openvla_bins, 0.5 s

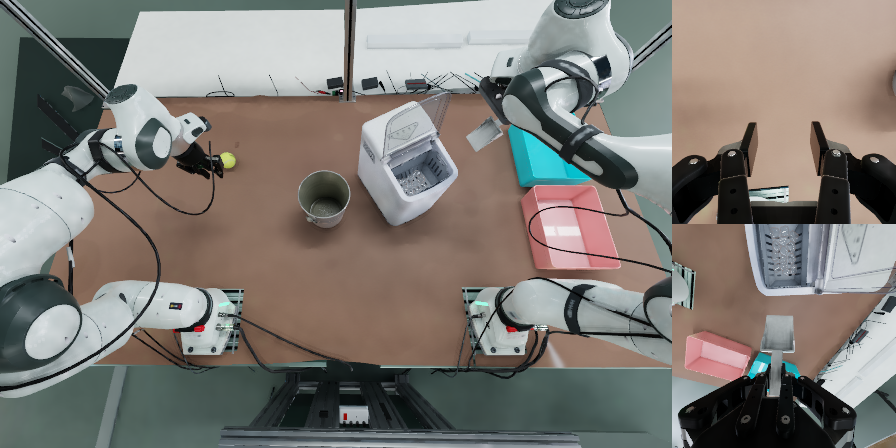R 485 -304 761, 28 14 95, -42 -87 25, 19. L -404 -162 899, 14 32 94, 99 -4 -13, 45. Camera 1066, -1 -32 -95

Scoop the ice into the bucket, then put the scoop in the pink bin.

105 136 125 132 133 122 1 128 128 128 128 128 128 128
